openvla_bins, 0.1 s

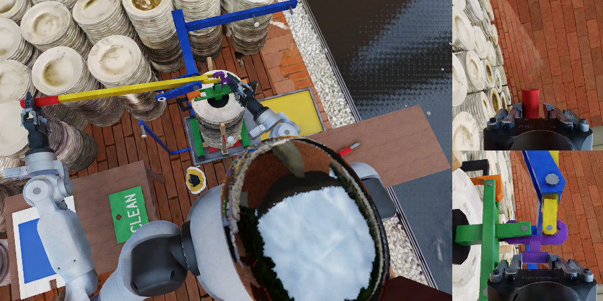R 8 -265 916, -64 -75 17, 7 -28 -96, 40. L -586 -159 754, -30 -93 23, 17 -29 -94, 35. Camera 1474, 0 -23 -97

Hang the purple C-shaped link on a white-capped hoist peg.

132 127 129 128 128 128 0 128 128 128 128 128 128 82
